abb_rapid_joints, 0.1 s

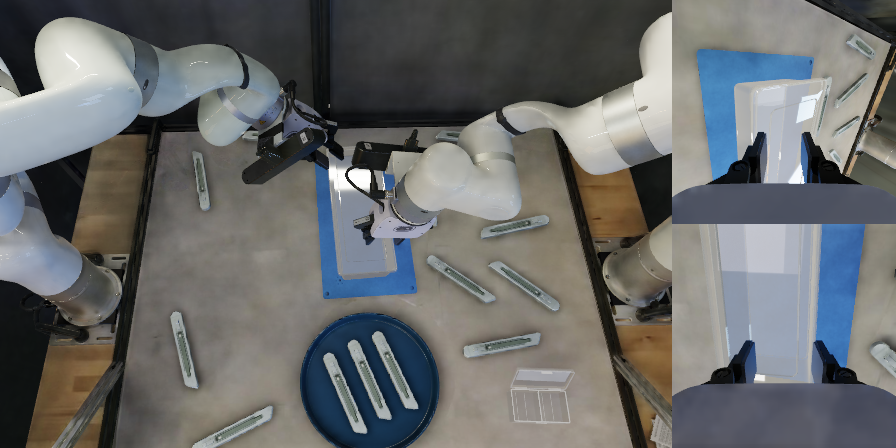R joints 8 7 -14 49 -8 27 89, 63 -34 110, 9 23 -97, 5 -97 -22, 49. L joints 28 10 2 49 -84 24 191, 240 58 114, -9 -64 -76, 13 -77 63, 31. Camera -323 60 978, 43 -1 -90, -3 -100 -1
T_ROB_R: MoveAbsJ [8.2,7.4,-14.2,49.2,-7.6,27.3,89.4], vmax, fine, tool0;
T_ROB_R: g_MoveTo 49.4;
T_ROB_L: MoveAbsJ [28.2,9.7,1.8,48.8,-83.6,23.7,191.0], vmax, fine, tool0;
T_ROB_L: g_MoveTo 31.2;

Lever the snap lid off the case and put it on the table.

T_ROB_R: MoveAbsJ [10.0,7.6,-14.1,48.7,-10.7,26.8,94.0], vmax, fine, tool0;
T_ROB_R: g_MoveTo 50.3;
T_ROB_L: MoveAbsJ [28.1,11.6,3.3,52.0,-70.9,25.3,180.0], vmax, fine, tool0;
T_ROB_L: g_MoveTo 30.2;
